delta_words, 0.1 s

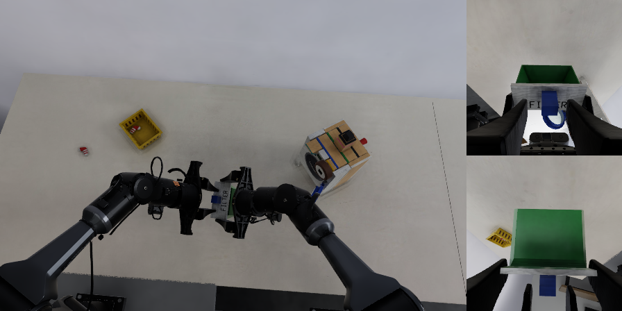R -18 801 215, -63 74 25, -11 24 -96, 92. L -51 779 210, 58 81 13, 12 -24 96, 42. Camera 966, 0 92 39, 100 0 0

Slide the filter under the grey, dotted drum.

R right 0 tipaway 0 close 41 L right 6 down 10 away 1 tipaway 0 close 1
